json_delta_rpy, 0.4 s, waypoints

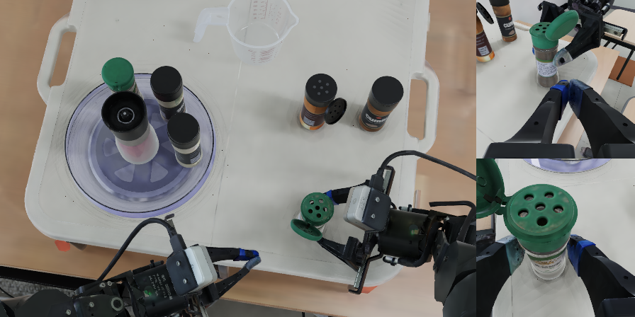R 257 -110 58, 15 89 -43, 98 -17 -1, 36. L 185 -43 98, 50 -84 -21, -86 -51 0, 0. Camera 58 -42 911, 29 5 -96, 16 -99 0

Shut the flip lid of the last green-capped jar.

{"right": {"grip": 0.00}, "left": {"position": {"x": 24.6, "y": -41.4, "z": 4.4}, "rotation": {"roll": -0.4, "pitch": -0.1, "yaw": -0.1}}}
